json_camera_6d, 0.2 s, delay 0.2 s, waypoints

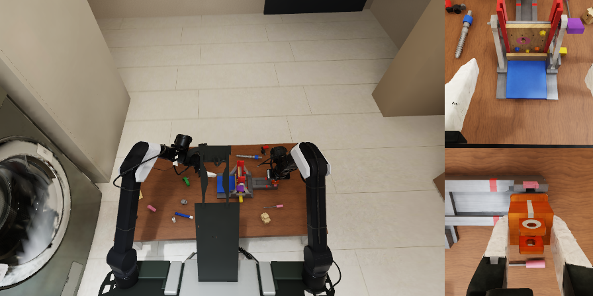R 260 146 1219, 1 35 94, 100 -2 -1, 34. L -39 75 1116, 89 25 37, 1 82 -57, 100. Camera 1455, -2 -57 -82
{"right": {"position": [0.260, 0.146, 1.219], "rotation": [-0.015, -0.938, 0.345, 1.000, -0.019, -0.008], "gripper": 0.034}, "left": {"position": [-0.039, 0.075, 1.116], "rotation": [0.447, -0.509, -0.736, 0.006, 0.824, -0.566], "gripper": 0.100}}

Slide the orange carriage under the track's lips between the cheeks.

{"right": {"position": [0.259, 0.150, 1.227], "rotation": [-0.014, -0.942, 0.336, 1.000, -0.017, -0.006], "gripper": 0.000}, "left": {"position": [-0.039, 0.075, 1.116], "rotation": [0.449, -0.504, -0.738, 0.010, 0.829, -0.559], "gripper": 0.101}}
